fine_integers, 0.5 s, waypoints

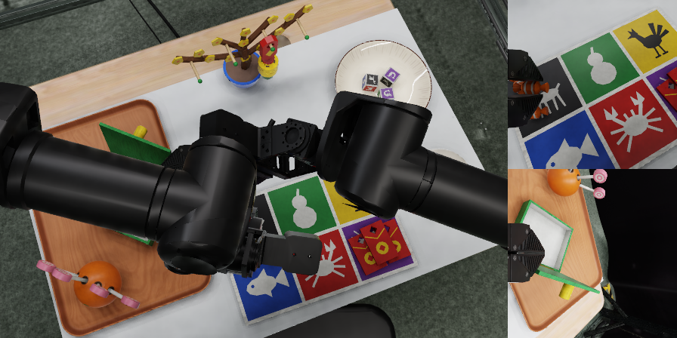R 354 165 135, 2 79 -62, 100 -2 0, 0. L 275 49 57, 31 -8 -95, -93 18 -32, 17. Camera 150 39 877, 26 0 -96, -1 -100 0
35392,16522,13537,-16973,-16679,-8274,0,27518,4874,5703,-18503,22597,-3950,1665

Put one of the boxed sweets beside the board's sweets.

35392,16523,13537,-16974,-16662,-8274,0,29077,3365,3842,-17705,23037,-4137,0
